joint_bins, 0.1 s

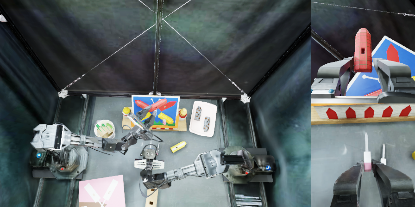R joints 13 40 -14 -51 86 121, 50 19 66, 81 -3 -59, -3 -100 1, 11. L joints 5 3 32 124 60 -90, 205 16 295, 77 -63 12, -36 -58 -73, 31. Camera -217 18 1244, 43 -2 -90, 2 -100 3

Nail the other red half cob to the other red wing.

129 112 138 129 127 134 0 128 128 128 128 128 128 0
